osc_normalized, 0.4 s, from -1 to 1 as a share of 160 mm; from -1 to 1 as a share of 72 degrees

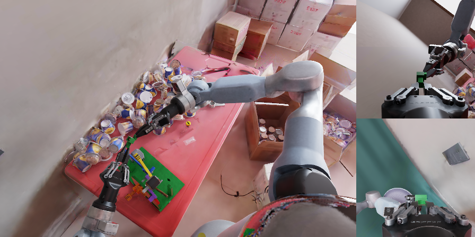R 468 -162 331, 21 98 0, 81 -18 -56, 15. L 471 -109 320, 30 -92 25, -57 -39 -72, 11. Camera 149 61 906, 34 -50 -80, -82 -57 0

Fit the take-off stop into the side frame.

[0.004, 0.000, 0.003, 0.002, -0.001, 0.001, 0.41, -0.001, -0.001, 0.001, -0.001, 0.000, -0.002, 1.00]
